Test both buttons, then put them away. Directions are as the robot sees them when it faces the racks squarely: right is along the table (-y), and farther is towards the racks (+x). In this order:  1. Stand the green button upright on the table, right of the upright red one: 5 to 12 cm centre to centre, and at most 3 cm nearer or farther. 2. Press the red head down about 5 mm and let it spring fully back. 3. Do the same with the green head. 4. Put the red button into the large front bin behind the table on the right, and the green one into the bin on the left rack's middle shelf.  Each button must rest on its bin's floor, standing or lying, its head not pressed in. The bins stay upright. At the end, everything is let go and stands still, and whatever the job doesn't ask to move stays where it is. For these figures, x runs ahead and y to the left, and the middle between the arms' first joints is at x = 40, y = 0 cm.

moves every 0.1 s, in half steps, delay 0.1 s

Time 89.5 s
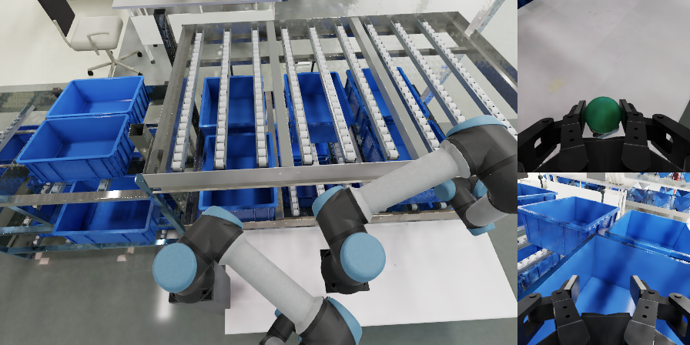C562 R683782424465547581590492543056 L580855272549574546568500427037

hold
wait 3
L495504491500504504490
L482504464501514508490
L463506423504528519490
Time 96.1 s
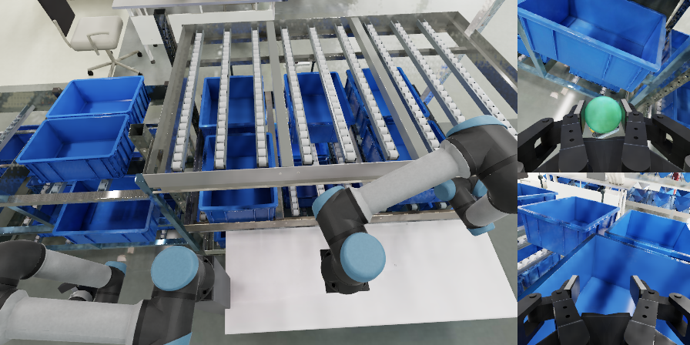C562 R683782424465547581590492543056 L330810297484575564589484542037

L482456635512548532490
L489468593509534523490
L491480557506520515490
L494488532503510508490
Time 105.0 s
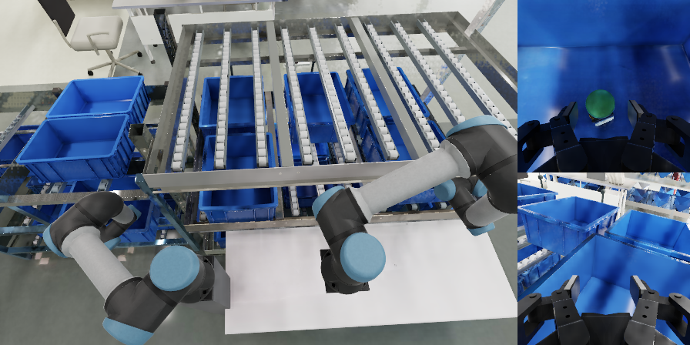C562 R683782424465547581590492543056 L300869387499585553600499503056

L496496502
hold
hold
hold
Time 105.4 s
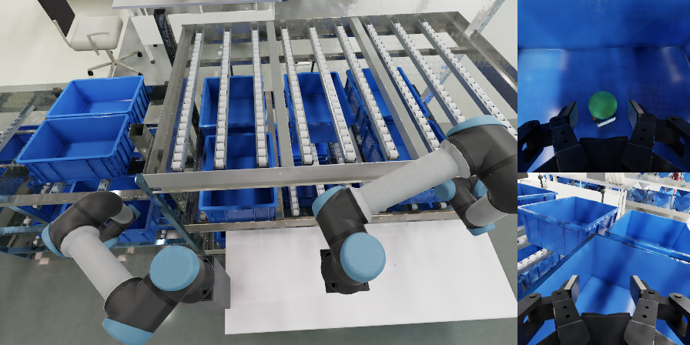C562 R683782424465547581590492543056 L300868387499584554600500503056

hold
L502498502502500500500
L503482506512498499500
L507458511524496501500
L510426513540494499500
L519396512555494499500
L530366506566496500500
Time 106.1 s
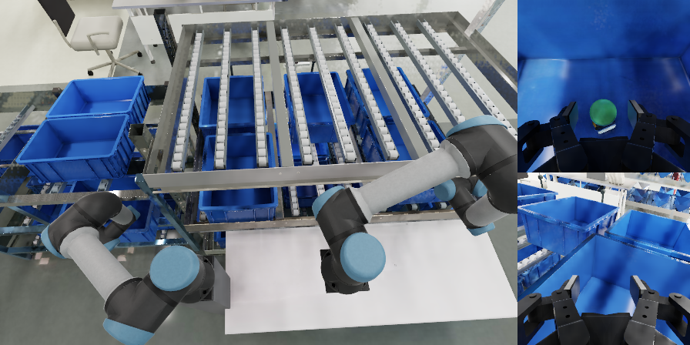C562 R683782424465547581590492543056 L300863389498579561600500504056

L543340497573500499500
L556326485576504501500
L570322470574510501500
L581328459570514502500
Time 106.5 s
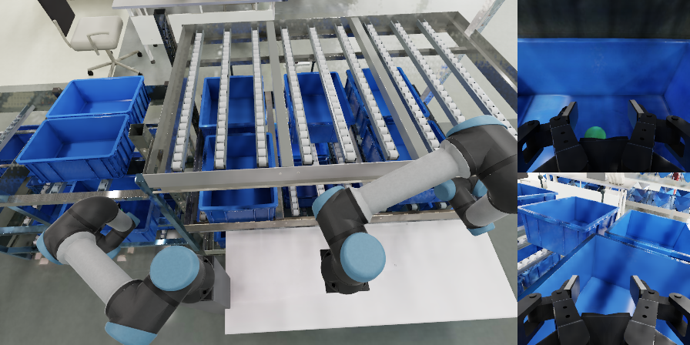C562 R683782424465547581590492543056 L303848390497561579600498505056

L584346452560516503500
L580372453550516504500
L565406460536514504500
L546438473522510503500
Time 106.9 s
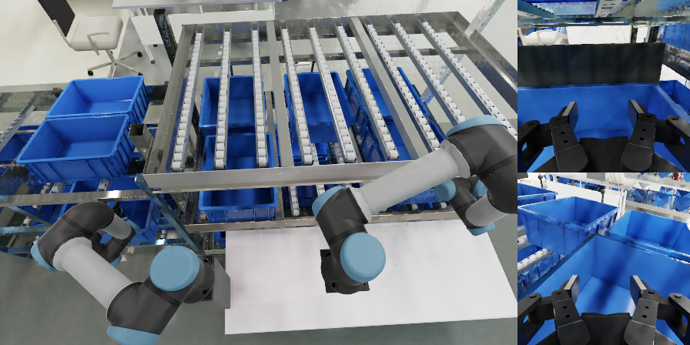C562 R683782424465547581590492543056 L312828385501536593600499499056

L526464483512506501500
L515482492506502501500
L507490495
L504496497
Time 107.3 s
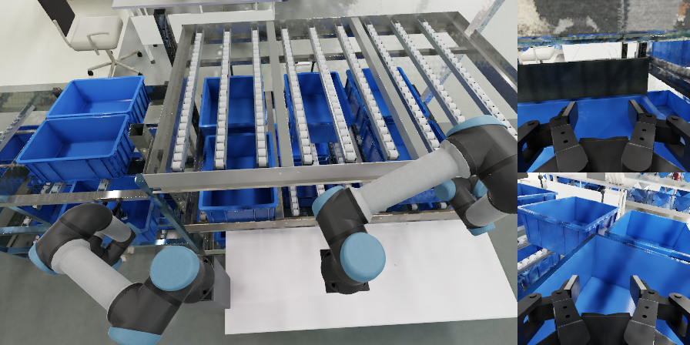C562 R683782424465547581590492543056 L317821382505528596600500495056

hold
hold
hold
hold
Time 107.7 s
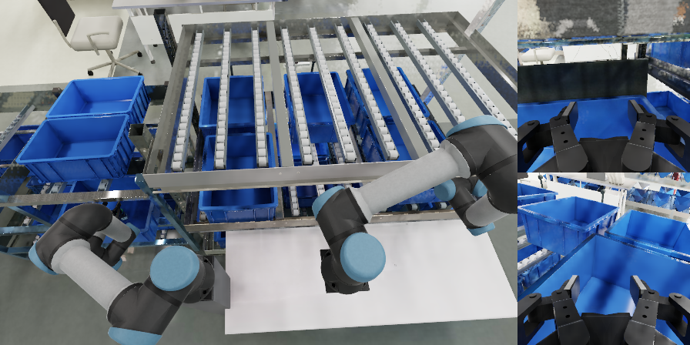C562 R683782424465547581590492543056 L318821382504527596600500495056

hold
hold
hold
hold
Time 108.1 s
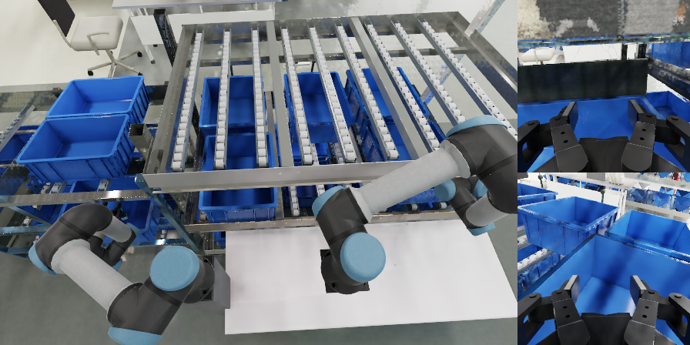C562 R683782424465547581590492543056 L318821382504527596600500495056

hold
hold
hold
hold
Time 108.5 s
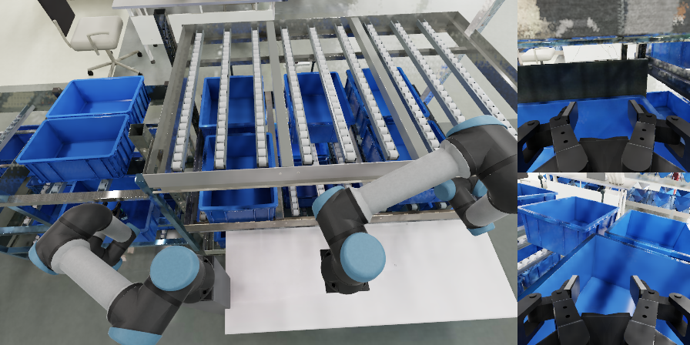C562 R683782424465547581590492543056 L318821382504527596600500495056

hold
hold
hold
hold
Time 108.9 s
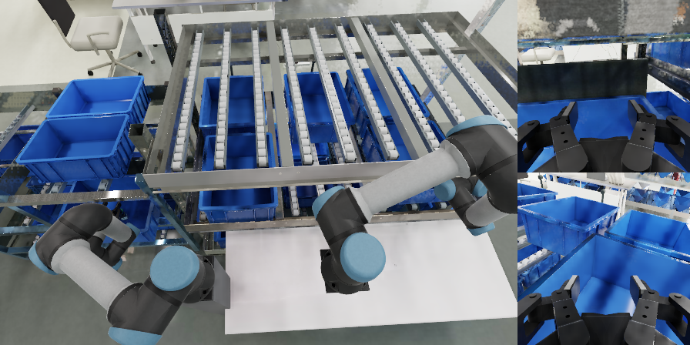C562 R683782424465547581590492543056 L318821382504527596600500495056

done
